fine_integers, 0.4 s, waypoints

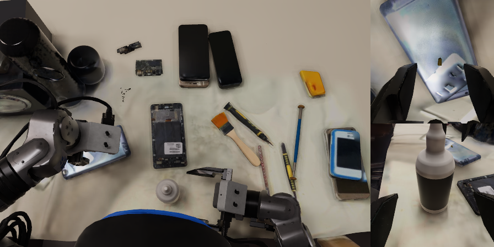R 143 -15 58, 9 96 -26, 100 -10 0, 78. L 223 196 35, 0 -6 -100, -100 0 0, 47. Camera 105 -10 703, 27 2 -96, 7 -100 0
14318,-1533,5789,-14815,-13404,-11311,7755,22336,19637,3520,21925,-21897,571,4748

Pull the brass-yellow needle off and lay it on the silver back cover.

14227,-2355,6148,-14824,-13415,-11340,7826,22339,19396,4803,21839,-21811,618,6634
